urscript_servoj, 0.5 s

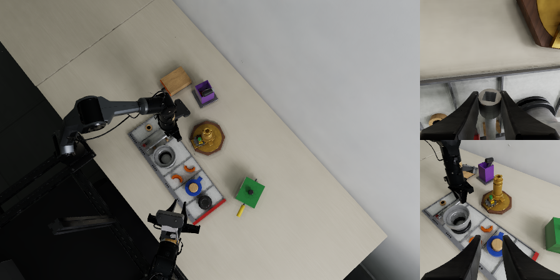R joints 35 48 -33 8 25 -11, 211 -135 257, 63 51 -58, 63 -78 0, 24. L joints -20 122 -81 -13 61 -10, 340 135 42, -16 -16 -97, -2 -99 17, 25. Camera 278 -204 1387, 12 16 -98, 79 -61 0
servoj([0.6109, 0.8351, -0.5793, 0.1479, 0.4288, -0.1955]) # right
rq_move(194) # right
servoj([-0.3551, 2.1303, -1.4162, -0.2345, 1.0664, -0.1691]) # left
rq_move(192) # left

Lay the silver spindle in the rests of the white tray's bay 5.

rq_move(193) # right
servoj([-0.3638, 2.1571, -1.3944, -0.2502, 1.0189, -0.1655]) # left
rq_move(255) # left
